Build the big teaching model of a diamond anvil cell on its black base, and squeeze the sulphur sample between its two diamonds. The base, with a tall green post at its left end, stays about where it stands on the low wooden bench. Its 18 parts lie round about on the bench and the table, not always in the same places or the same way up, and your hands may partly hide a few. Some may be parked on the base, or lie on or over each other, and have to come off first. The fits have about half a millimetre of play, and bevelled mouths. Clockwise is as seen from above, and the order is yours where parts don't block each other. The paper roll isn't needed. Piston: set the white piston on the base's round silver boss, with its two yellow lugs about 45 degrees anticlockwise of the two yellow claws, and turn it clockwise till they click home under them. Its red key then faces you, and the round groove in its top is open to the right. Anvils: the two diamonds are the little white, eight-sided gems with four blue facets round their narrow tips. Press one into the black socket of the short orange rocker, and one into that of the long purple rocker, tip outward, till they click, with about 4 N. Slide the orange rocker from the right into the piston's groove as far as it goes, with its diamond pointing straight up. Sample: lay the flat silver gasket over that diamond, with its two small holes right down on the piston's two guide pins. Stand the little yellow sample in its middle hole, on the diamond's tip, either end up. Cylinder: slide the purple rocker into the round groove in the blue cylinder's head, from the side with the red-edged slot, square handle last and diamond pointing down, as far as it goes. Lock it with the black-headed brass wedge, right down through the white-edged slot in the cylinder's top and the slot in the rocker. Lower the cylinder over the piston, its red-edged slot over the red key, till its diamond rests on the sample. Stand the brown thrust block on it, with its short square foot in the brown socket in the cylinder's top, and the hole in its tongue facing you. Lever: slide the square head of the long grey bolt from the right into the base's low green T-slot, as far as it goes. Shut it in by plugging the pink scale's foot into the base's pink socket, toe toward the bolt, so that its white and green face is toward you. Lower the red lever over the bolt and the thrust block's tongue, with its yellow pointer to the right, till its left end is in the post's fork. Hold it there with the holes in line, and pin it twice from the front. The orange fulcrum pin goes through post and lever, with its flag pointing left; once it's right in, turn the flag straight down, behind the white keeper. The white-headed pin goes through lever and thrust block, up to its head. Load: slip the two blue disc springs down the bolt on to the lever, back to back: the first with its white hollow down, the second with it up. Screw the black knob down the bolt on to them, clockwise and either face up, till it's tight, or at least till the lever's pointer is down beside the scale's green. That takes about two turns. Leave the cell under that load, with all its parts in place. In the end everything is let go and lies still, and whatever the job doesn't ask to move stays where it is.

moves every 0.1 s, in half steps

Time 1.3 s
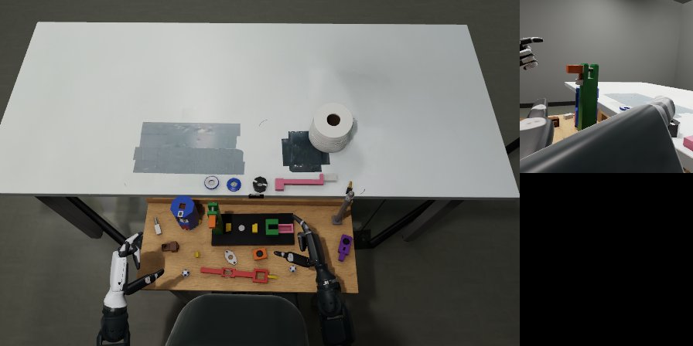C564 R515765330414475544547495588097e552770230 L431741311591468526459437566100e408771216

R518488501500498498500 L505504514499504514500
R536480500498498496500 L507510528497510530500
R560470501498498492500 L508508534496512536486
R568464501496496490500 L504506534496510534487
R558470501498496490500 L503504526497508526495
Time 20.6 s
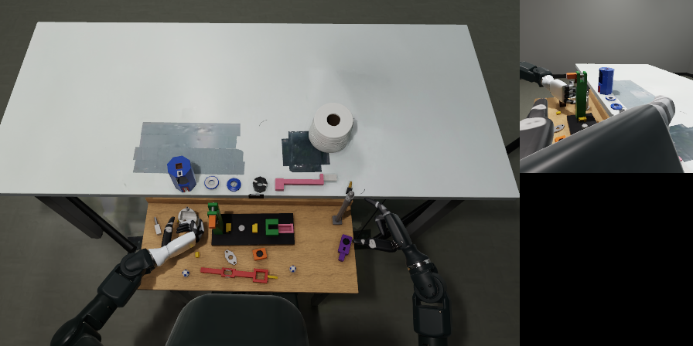C564 R562737330407496536536493593097e594749234 L439794351493556583598519495076e387755261

L500518510
L498520510
L500516508
L500508506
L502506506
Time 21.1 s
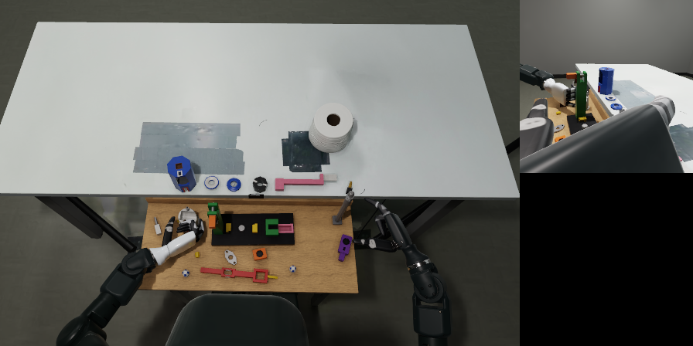C564 R562737330407496536536493593097e594749234 L438798353493556582598519495076e389756263

L500508506
L500512506
L500512506
L502506504
L502500504
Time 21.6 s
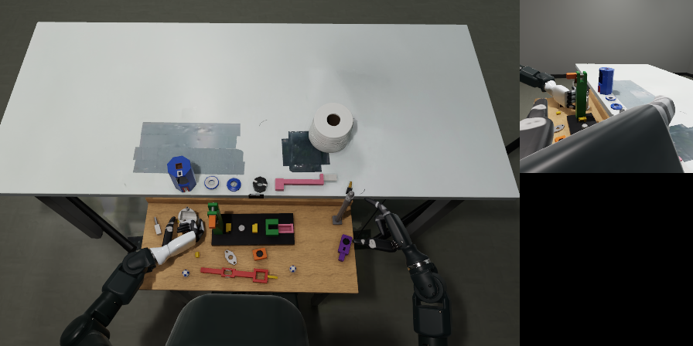C564 R562737330407496536536493593097e594749234 L438800353493556582598519495076e391757264

L502498502
L502498502502500500463
L502498502502500500463
L502498502500500500484
L502498500500500500484
L502498500500500500484
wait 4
L500474500
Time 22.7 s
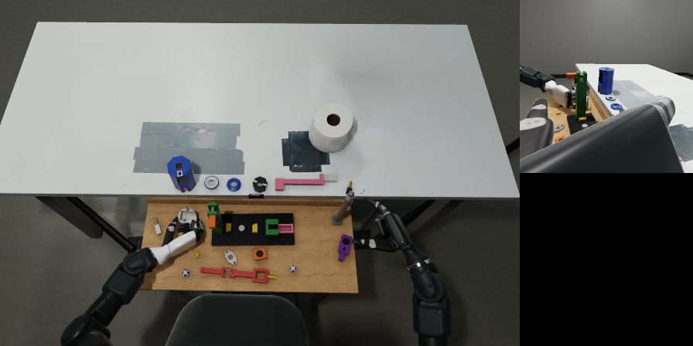C564 R562737330407496536536493593097e594749234 L438800353493556582598520495057e390757263

L500450500500498500490
L499424472502488500490
L492412446504478500490
L500434420502482498490
L506464414500484500490e463488440
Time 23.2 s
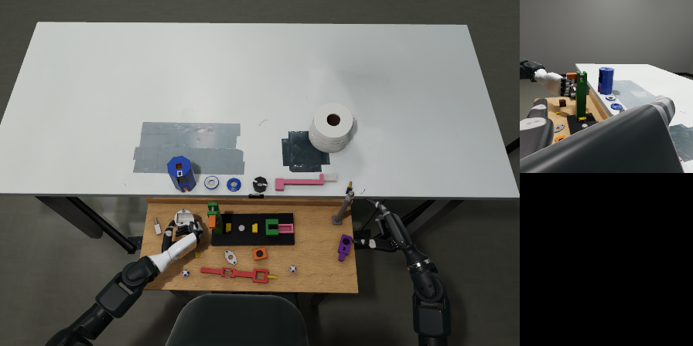C564 R562737330407496536536493593097e594749234 L439784344482555581598519508057e383754255

L506476418498484500490e472490447
L505484444498492500490
L526488455500492500490
L542490458500484502490
L568486449500484496490e532530501
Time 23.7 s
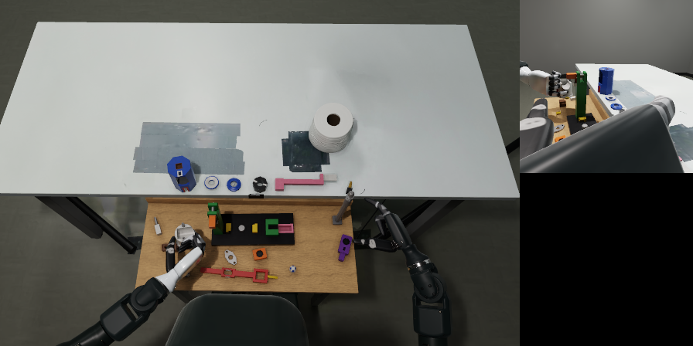C564 R562737330407496536536493593097e594749234 L443781332469555578595521522057e383756248

L558488459500492494490e519514513
L561490475502494498490
L566486489502488500490
L585486484502486496490e580548536
L569486487502492494490e554524538
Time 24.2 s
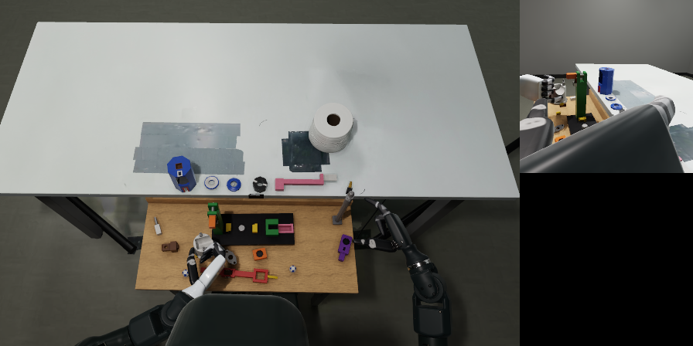C564 R562737330407496536536493593097e594749234 L457780325462556573592521532057e395764252

L568488495504492496490
L570490503502486498490
L588496500500486496490e600530548
L568496499502492496490e564510551
L561492519504492500490
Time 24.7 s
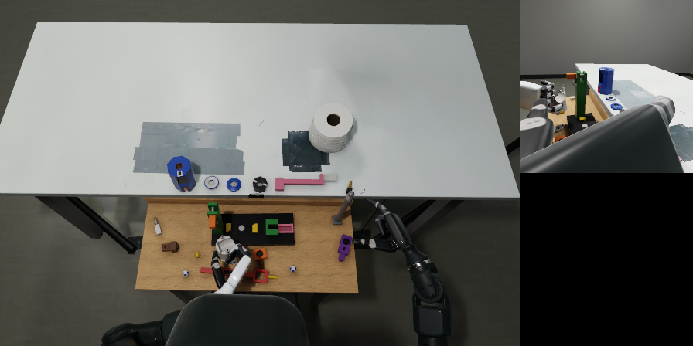C564 R562737330407496536536493593097e594749234 L472780324454556569588520542057e412769261

L558490539504486500490
L572490547502482498490
L553494560502482498490e577486565
L529496573502484498490e551474570
L512492580504484500490
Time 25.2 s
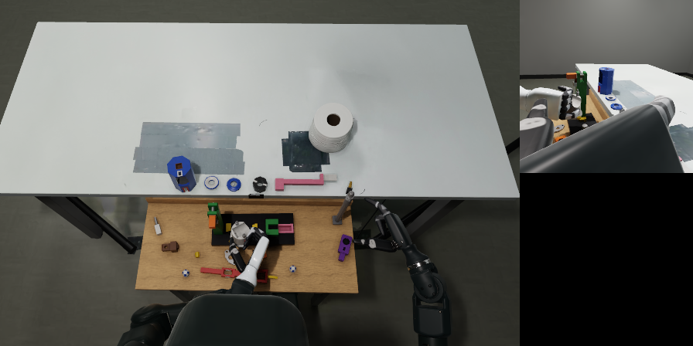C564 R562737330407496536536493593097e594749234 L482781336445556562582521554057e427768273

L503492560504488500490
L506506540502490498490e518478539
L505520530502490498490e514480533
L501520530504492502490
L503516524502494502490
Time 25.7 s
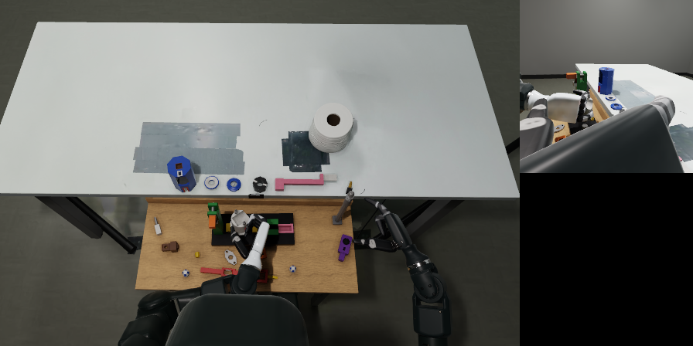C564 R562737330407496536536493593097e594749234 L482785345439555557576520561057e432764280

L503508514
L504506506
L502508504e502494510
L502514502e502494510
L500514502502498500490
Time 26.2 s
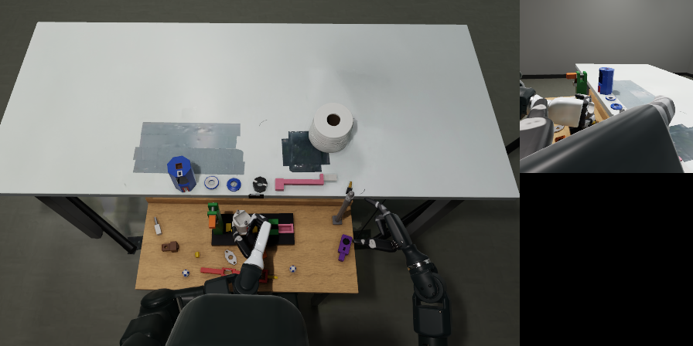C564 R562737330407496536536493593097e594749234 L483788346440556557576520562057e433763281

L496512502
L496512502
L500510500
L502504498
hold
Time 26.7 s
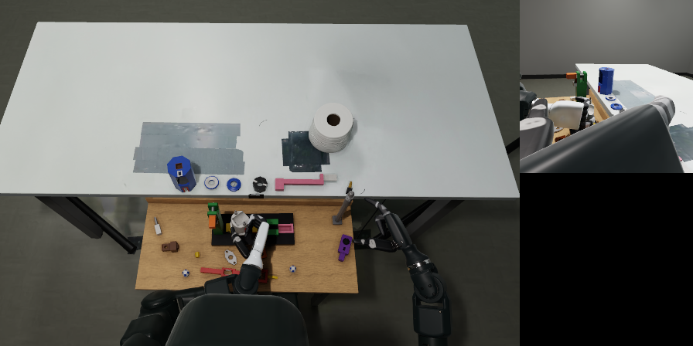C564 R562737330407496536536493593097e594749234 L482790346438555556575520563057e433764280

hold
hold
L504498500
hold
hold
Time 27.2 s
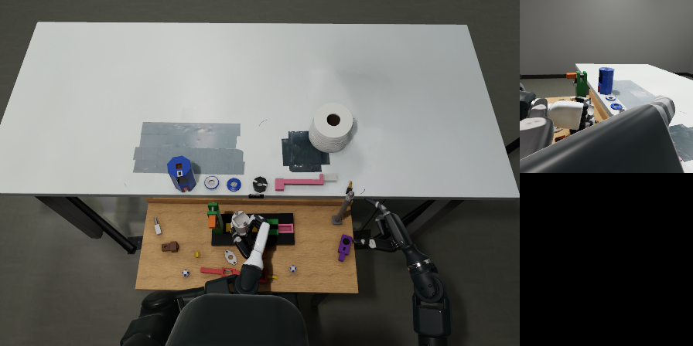C564 R562737330407496536536493593097e594749234 L482790346438555556575519563057e433764280

hold
hold
L500508500
L502512498
L502516496
L502516494
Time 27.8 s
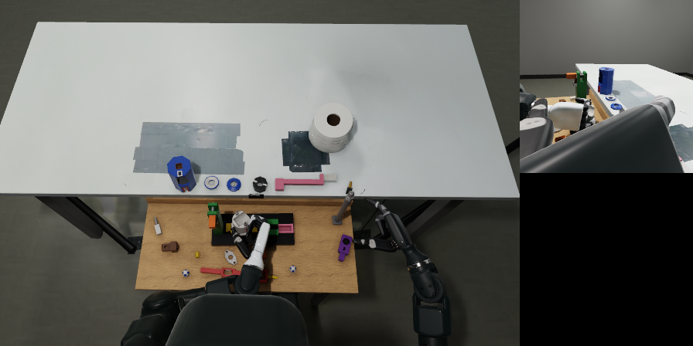C564 R562737330407496536536493593097e594749234 L483791346439555557575518563057e434764279

L502518496
L502518498
L500512498
L500508498
L498506498
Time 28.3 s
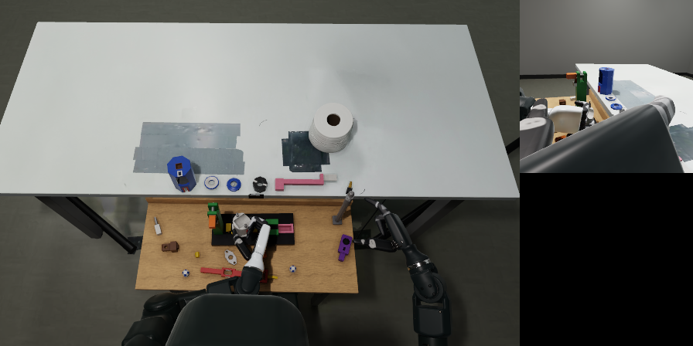C564 R562737330407496536536493593097e594749234 L483793346439555557575518564057e435765278

L500504500
L500504500
L498504500
L500504498
L498504498
hold
hold
L494504498
L488504499
L496502498
L500502498500498498490
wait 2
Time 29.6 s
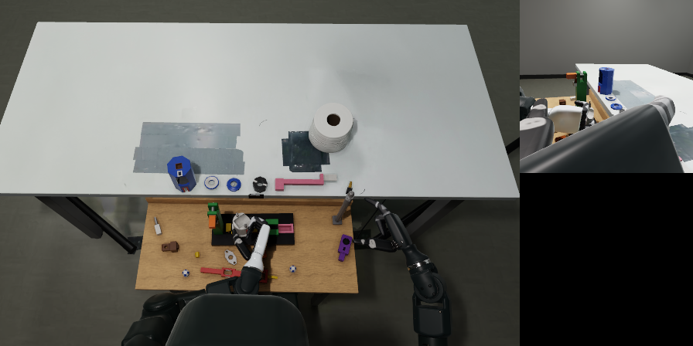C564 R562737330407496536536493593097e594749234 L483793346439555558576517563057e434765278

hold
hold
L494504498
L490504498
L496502500
L502500500
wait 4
L494502500
L490502498
L496500500
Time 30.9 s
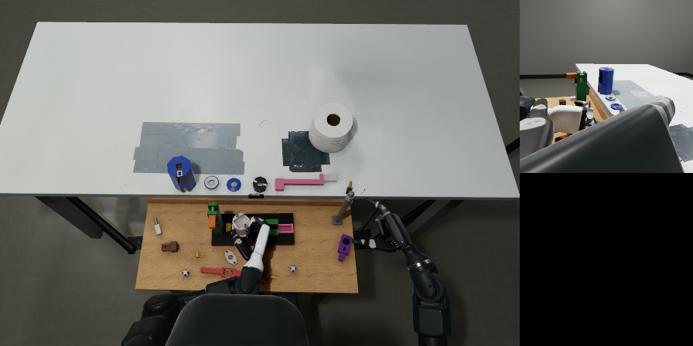C564 R562737330407496536536493593097e594749234 L483793346440555557575517564057e434765278

L502498502
L502498502
hold
hold
hold
L496500500
L492502498
L498500500
L504498502
L504498500
hold
hold
hold
L496502498
L492504496
L492504496
L498502498
L504498502
L504498502
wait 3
L496502498
L494502496
L498500500
L504496502
L504496502
hold
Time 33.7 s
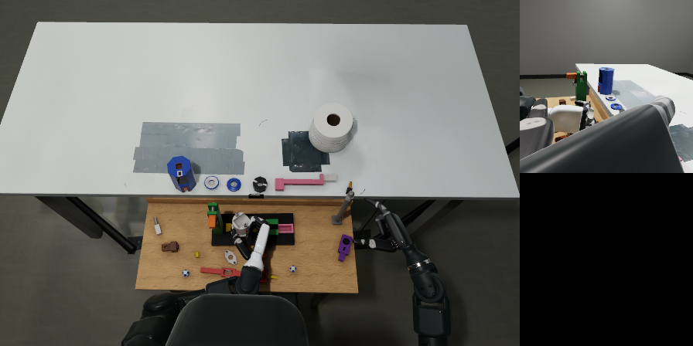C564 R562737330407496536536493593097e594749234 L483793346439555557575517564057e434765278

hold
hold
L498502498
L494504494
L498500498
L502498502
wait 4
L498494500
L494486502
L496488500
L498490502
L500492502
L500492502
L500492502
L500492502
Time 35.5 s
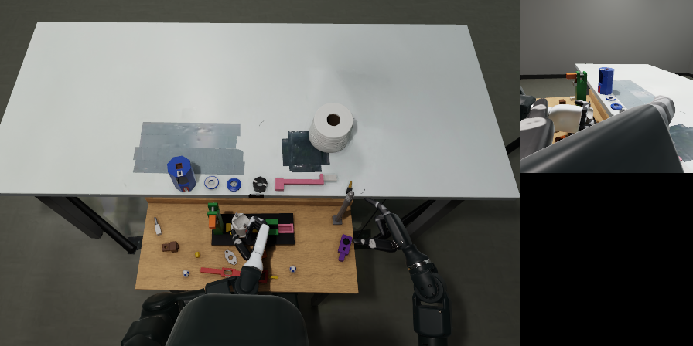C564 R562737330407496536536493593097e594749234 L482793346439556556575519563057e434765279

L500492502
L500494502
L500496502
hold
hold
L500506500
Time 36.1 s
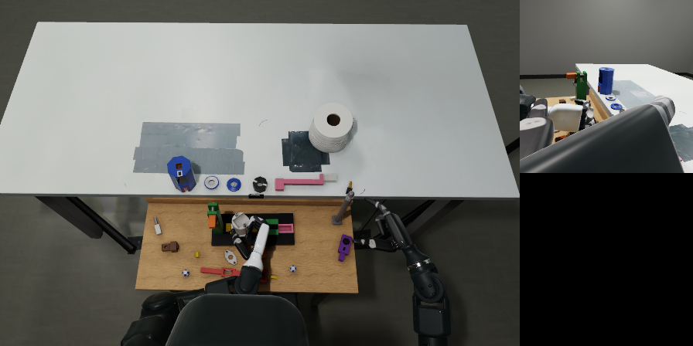C564 R562737330407496536536493593097e594749234 L482792346439555557575518563057e434765279

L502512498
L504516496
L504520496
L508518496
L506516496
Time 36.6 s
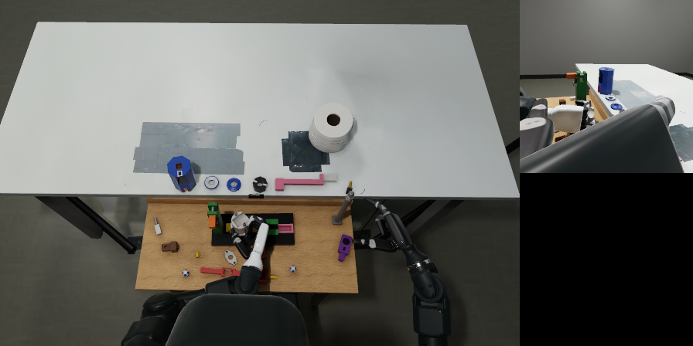C564 R562737330407496536536493593097e594749234 L482793347438554557575517564057e434765278

L504514494
L502510494
L504508496
L504508496
L504508496
L502506496
L502506496
L502506496
L502506496
L502506496
L498498498
L496492500500500500490
L494494502
L496490504
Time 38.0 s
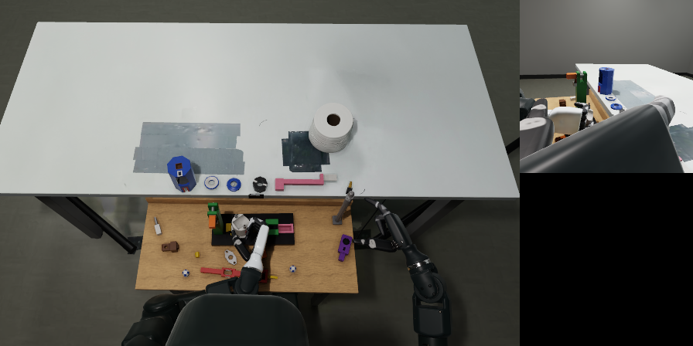C564 R562737330407496536536493593097e594749234 L482795346439556556575518564057e434765278

L496488506
L498488506
L498488506
L498490506
L496492504
L496492504
L498494504
L500496502
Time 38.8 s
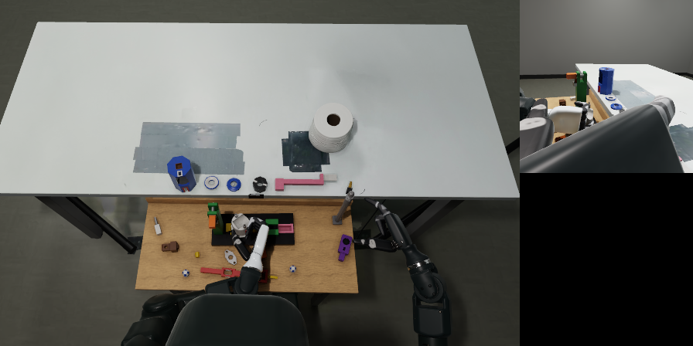C564 R562737330407496536536493593097e594749234 L482794346439556557575517564057e434765278

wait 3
L500506500
L502510498
L504516496
L504518494
L504518494
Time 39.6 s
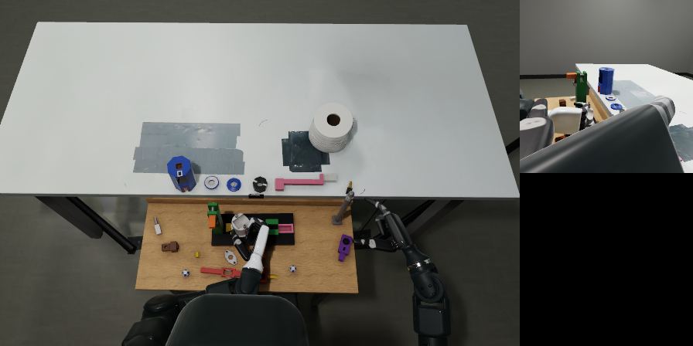C564 R562737330407496536536493593097e594749234 L482794346438553558575516564057e434765278

L500500500500500500490
L500500500
hold
L500504498
L502502498496498498490
L504502498492498498490
L504506498494498498490
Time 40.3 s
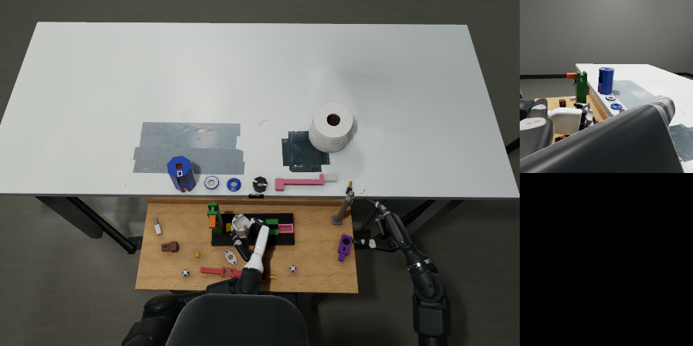C564 R562737330407496536536493593097e594749234 L482795345438555556575518564057e435766278

L502508498
L502514496
L504512494
L504508496
L504504498e500496506
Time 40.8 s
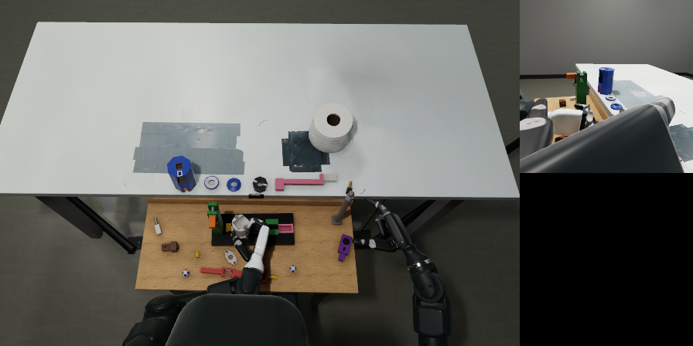C564 R562737330407496536536493593097e594749234 L482796345438555556574518565057e435766277

L502504498e500496506
L502504498
L502504498
L502504498
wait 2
L498496502
L492492506500498500490
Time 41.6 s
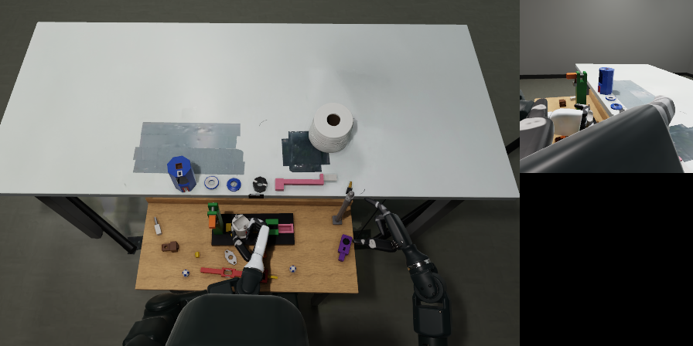C564 R562737330407496536536493593097e594749234 L482796346438555555574518565057e435765278

L492498502502512502490
L496504498502524500490
L496502500502532500490
L494498504500532500490
L494498502498534502490e437472525
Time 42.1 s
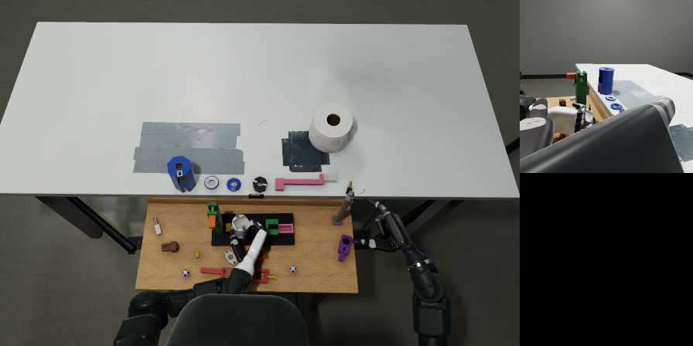C564 R562737330407496536536493593097e594749234 L482796346451555568586517548057e424763280

L494498502500534502490e439468525
L494498502502534502490
L492498502500532502490
L492498502500532500490
L492498502500532500490
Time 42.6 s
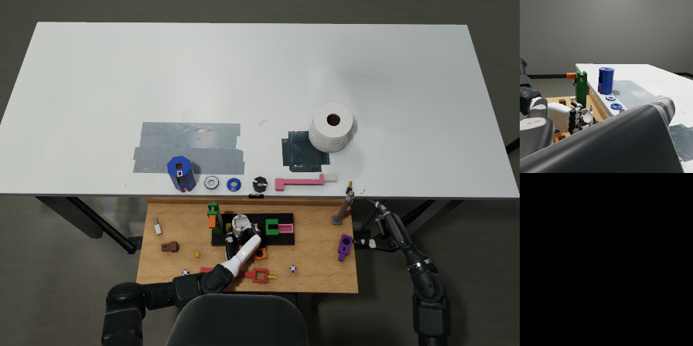C564 R562737330407496536536493593097e594749234 L481796346473556579596517521057e412757284

L492500504502532502490
L490500504502532502490e462484496
L492500504502518502490e478496491
L494500504
L496500502
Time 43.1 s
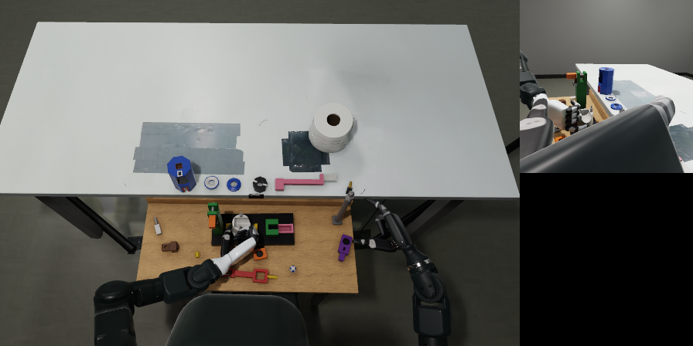C564 R562737330407496536536493593097e594749234 L481796346487555582598517504057e406754284

L496500502
L496500502
L496500502
L496500502
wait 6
L500500502500500500523
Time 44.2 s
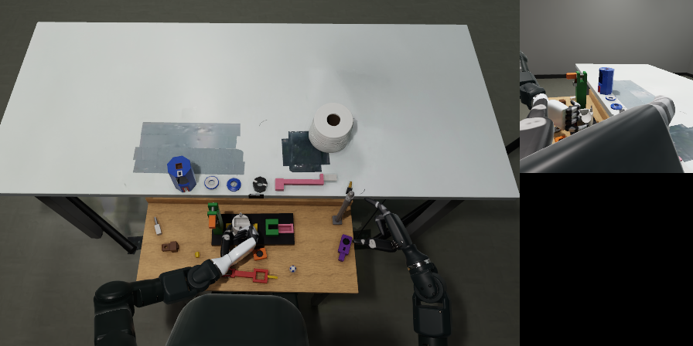C564 R562737330407496536536493593097e594749234 L481796346487555582598517504057e406754284

L500500500500500500523
L498500500500500500515
L500500498500502500505
hold
hold
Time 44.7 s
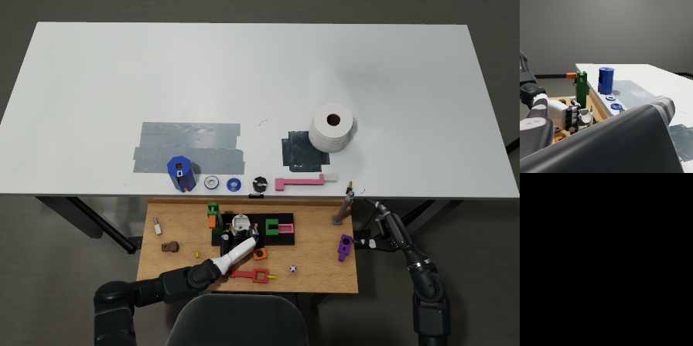C564 R562737330407496536536493593097e594749234 L481796347487555582598517504070e406754284

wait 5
R482512499500496492500 L506472492
R464524498497492484500 L509442486
R468518499497494488500 L509450488
R466520498499492488460 L509444488500498498500
R458532496497490482460 L505440482496496500500
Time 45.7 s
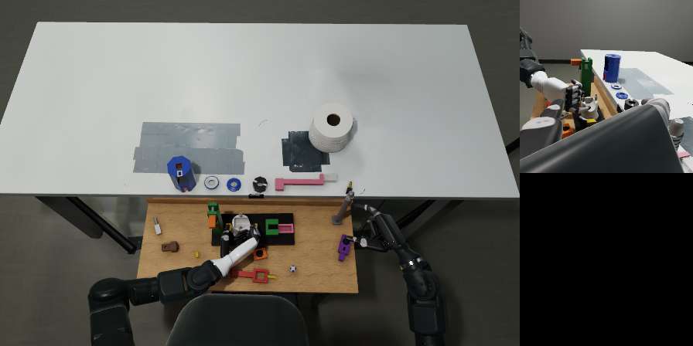C564 R557742330406507532531491595066e594749236 L482787343485556581598518505070e403751285

R446540494497488480478 L511422473496498496500e488488507
R462520496499492488500 L507446486e494494502
R464522498497492488500 L483464477494494492500
R456532498497490482500 L458476462484490493500
R444540495497488480500 L448474448480488491500
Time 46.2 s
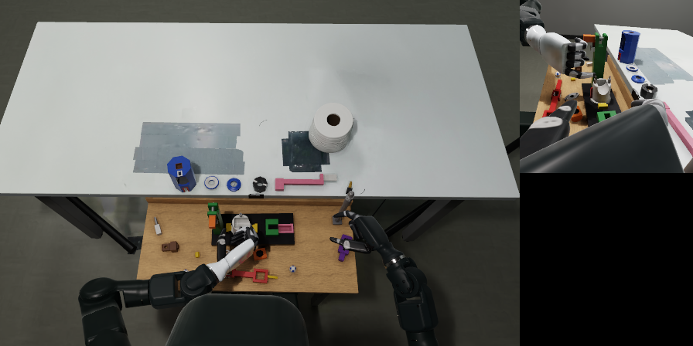C564 R547750329406522524522489597055e593750238 L479776336485563576599513509070e398748284

R462520496499492488500 L465482468488492495500
R462520496497492488500 L461490470488492495500
R456532496497490482500 L446494464484488495500
R442538495497486480500 L434492457482486493500
R460522498499492488500 L455496470488492495500
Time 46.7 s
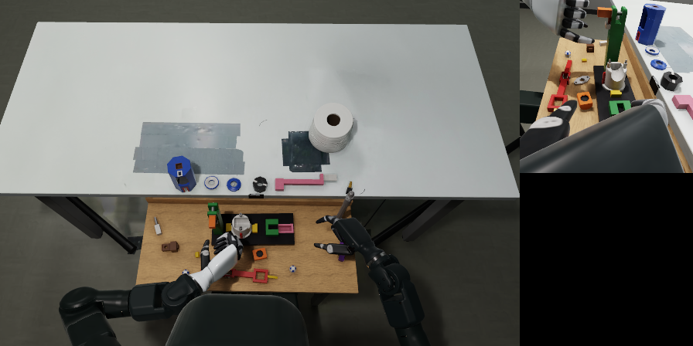C564 R537758327408536516513489599055e591751241 L469773327483573566598509515070e389746278

R462520500499492488500 L449498480486490495500
R456532498497490482500 L435498481482488493500
R442538495497486480500 L421492482482486491500
R460520498500492490500 L445494488490490494500
R460520500500492490500 L446494500490490494500
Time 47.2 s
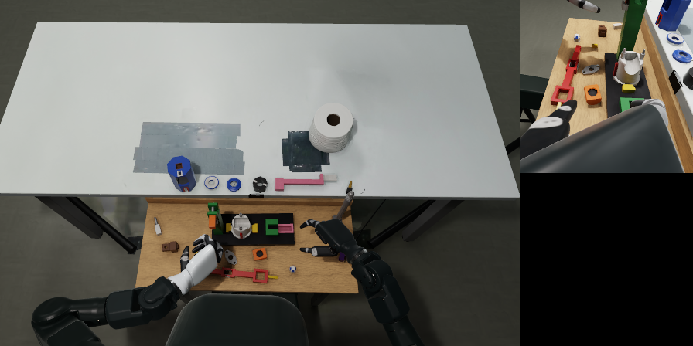C564 R528765326412547509505489599055e588752246 L456772322482581555597506522070e379740272

R456532498497490482500 L438496505484488491500
R442540495495486480500 L419492514482484493500
R460518500499492488500 L445492513490490496500
R462518500499492488500 L447490522492490496500
R458532498499492484500 L441492529486488493500
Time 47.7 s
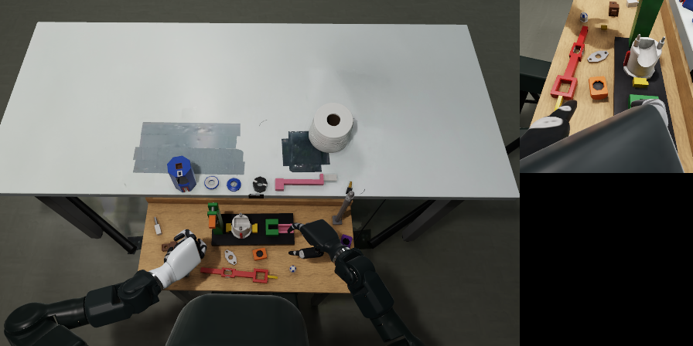C564 R520773326420560502496491600055e584754251 L444772322486591539596502529070e370730267

R446540496497488482500 L422488540484484493500
R458526498497492488500 L441486533492488496500
R460524500497492486500e461516522 L444488537492488498500
R456534500497490482500e453518522 L442492539486488493500
R446538496497488484500 L432490545486488495500
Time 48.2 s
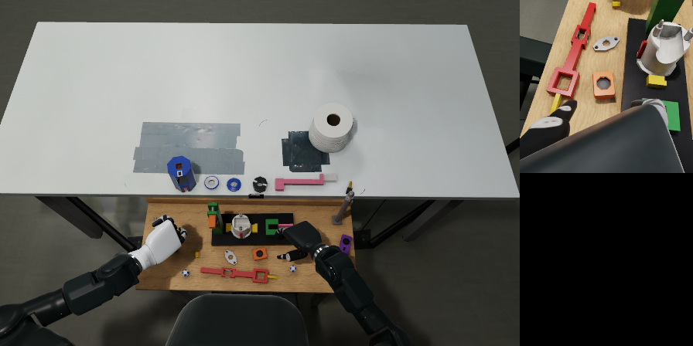C564 R512782325430571496489495599055e577756256 L432770328489596527593500537070e365720265

R456524496498490490500 L447490534492490498500e490480492
R466520498498492492500 L461492528494492498500e496490496
R474524501500494490500 L469496523492494496500
R474526499500494490500e468512507 L469500519490494496500
R478520499500496492500e468512505 L471496519494494498500
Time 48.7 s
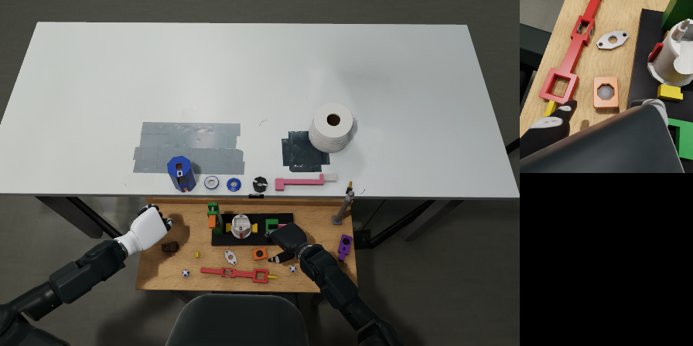C564 R505789325438578491482498598055e570758260 L422769335491598517590500544070e363716265

R480512497498496496500 L481496515496496500500
R488512497 L486498511496498500500
R492514498 L488498511496498498500
R494518496 L486498511
R494516494 L486496511498498498500
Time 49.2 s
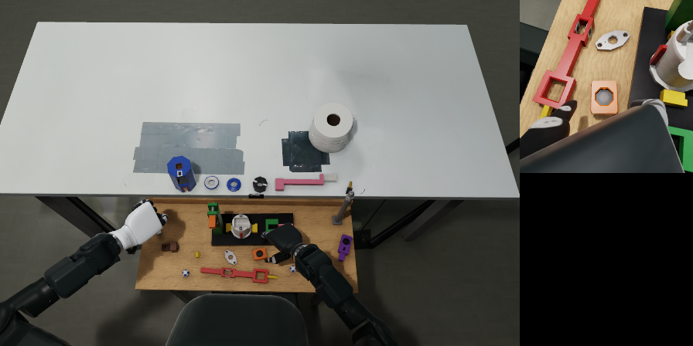C564 R503791325439579490481498598055e568759261 L419768337492599514589501545070e363715265

R494518494 L488498509496498498500
R496514494e486510491 L490498508
R496510496e488508493 L496498504
R496504496
R498504496
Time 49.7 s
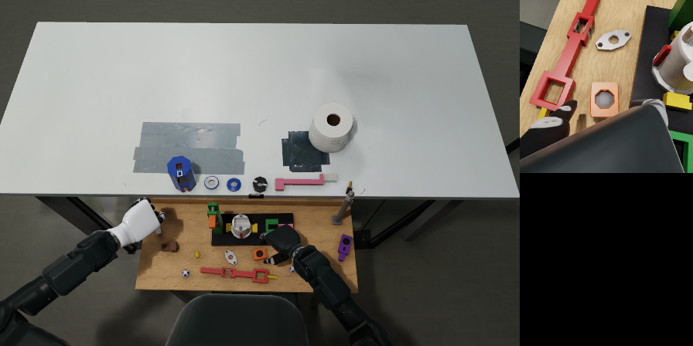C564 R502793324439579489481498598055e566760260 L418768338492599513589501546070e363714266

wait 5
R500508500
R498516500
R498514500
R496514500500500498500
R496514500
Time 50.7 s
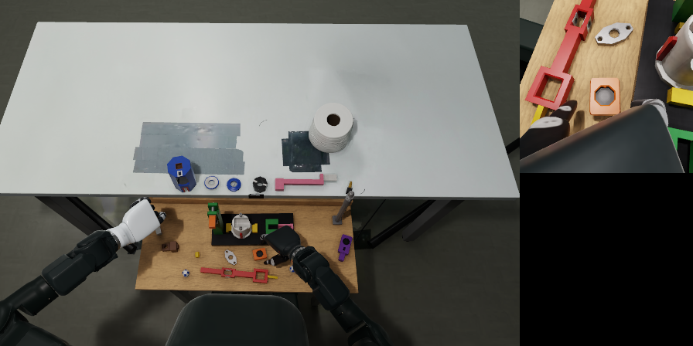C564 R502796324440579489481499598055e565760259 L418768338492599513589501546070e363714266

R494514498
R496514500
R498510500
R498506498
R498504498
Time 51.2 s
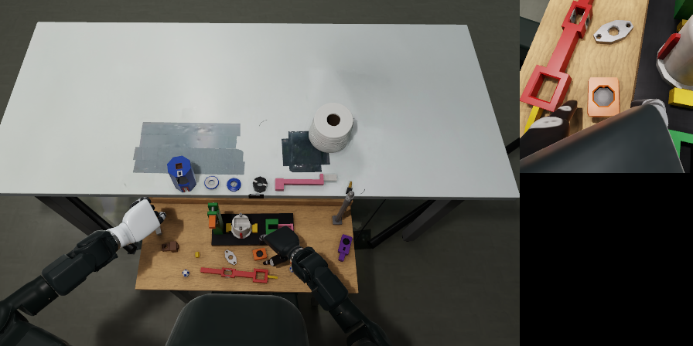C564 R501798325440579490481498598055e565761259 L418768338492599513589501546070e363714266

R498504498498498500462
R500504498498498500462
R500502500500500500485
R500502500500500500485
R500502498500500500485
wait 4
R502476502
R504452506
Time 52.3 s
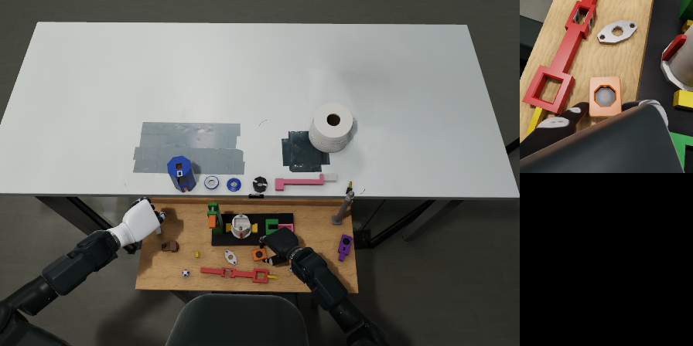C564 R501797323441580487479500598033e565760260 L418768338492599513589501546070e363714266

R511430532502510502490
R525420561504518502490
R527438577506520502490
R524460579506516500490e480488539
R521476569504514500490e475492533
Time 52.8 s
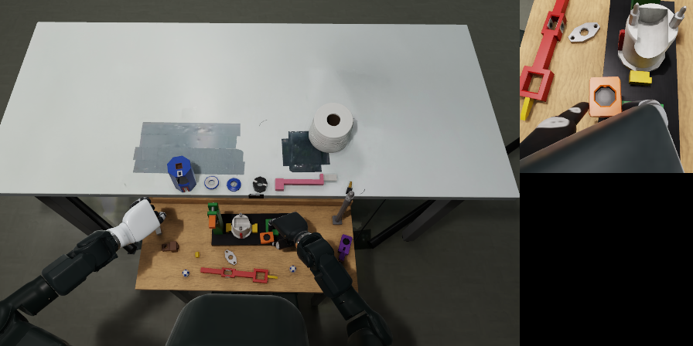C564 R508787335440580496494501600033e564758266 L418768338492599513589501546070e363714266

R508480550502510502490
R488484537504506502490
R482486535504508502490
R477486533504506502490
R479484529504506502490
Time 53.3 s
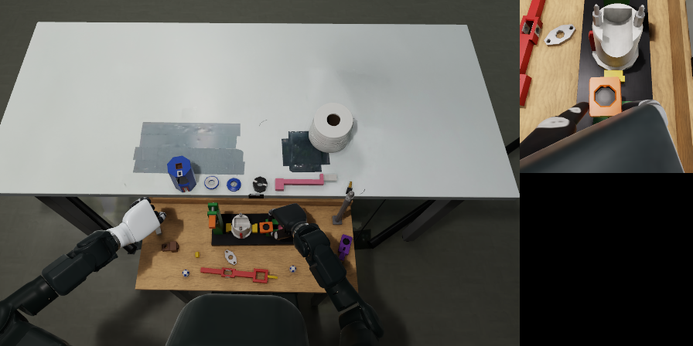C564 R506787342440580499498501600033e560757270 L418768338492599513589501546070e363714266

R485484523e464506508
R485486513e464510500
R476490503
R474494499
R478494503
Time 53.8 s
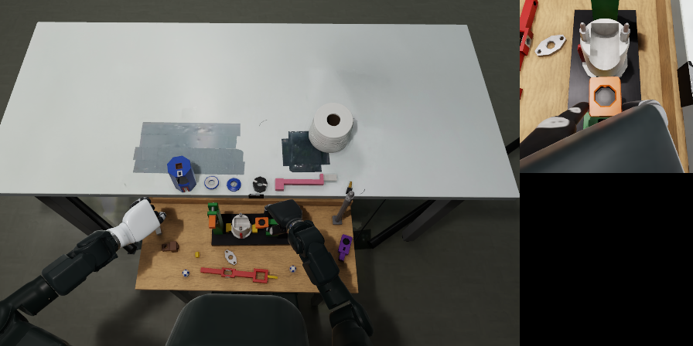C564 R502785345440580501501499600033e554758271 L418768338492599513589501546070e363714266

R484494503
R490494502e480506497
R494494502e484506497
R494494502
R496496502
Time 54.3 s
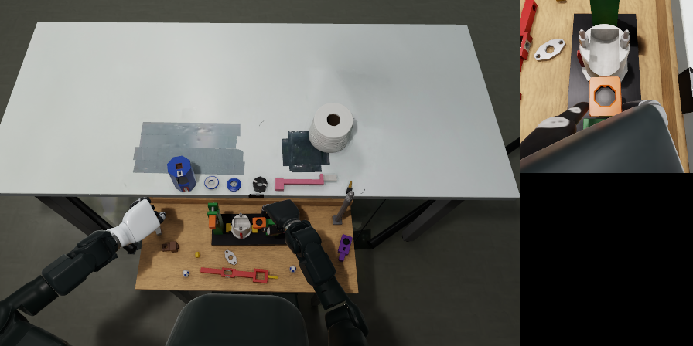C564 R501785345440580501501499600033e551759271 L418768338492599513589501546070e363714266

R500494504
R500494504
R500494502
hold
hold
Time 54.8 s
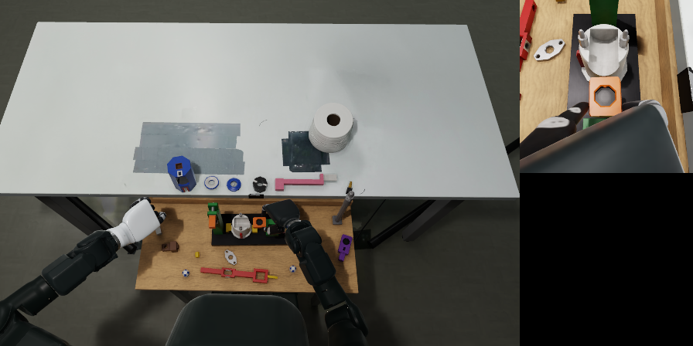C564 R501785345440580502501499600033e551759271 L418768338492599513589501546070e363714266

hold
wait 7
R494500498498504502490
R488500497496506502490
R484500495496504502490
R482500497
